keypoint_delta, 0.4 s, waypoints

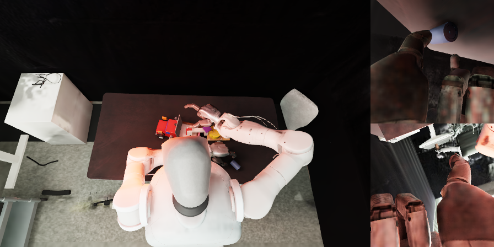R 25 988 449, -82 57 3, 19 33 -93, 92, tips -69 -39 197, -70 -151 198, -28 -77 96, -8 -81 90, 9 -89 81. L 259 1196 262, 52 83 -22, 69 -26 67, 46, tips -56 66 197, -55 121 198, -29 79 95, -10 81 92, 9 88 82. Camera 1248, 0 92 38, 100 0 0

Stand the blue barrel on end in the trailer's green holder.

R498500499498497505499500496t500499500i501501500 L512505497503500502497502497t500501500i500500500
